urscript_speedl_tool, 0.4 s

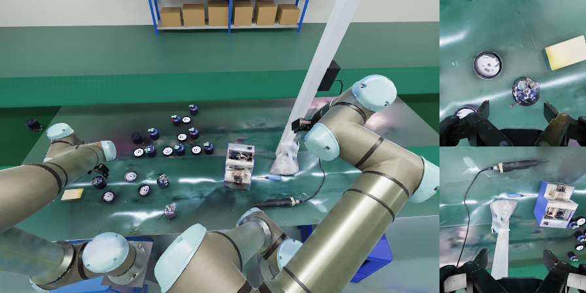R 322 502 486, 0 87 49, -100 -1 3, 87. L -592 837 499, 0 100 0, -98 0 21, 87. Camera 926, 1 77 63, 100 -1 0

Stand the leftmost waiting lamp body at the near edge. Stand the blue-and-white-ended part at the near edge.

speedl(in_tool([0.000, 0.000, 0.000, 0.00, 0.00, 0.00]), a=5) # right
rq_move(1) # right
speedl(in_tool([0.015, 0.028, 0.005, 0.00, 0.00, 0.00]), a=5) # left
rq_move(0) # left
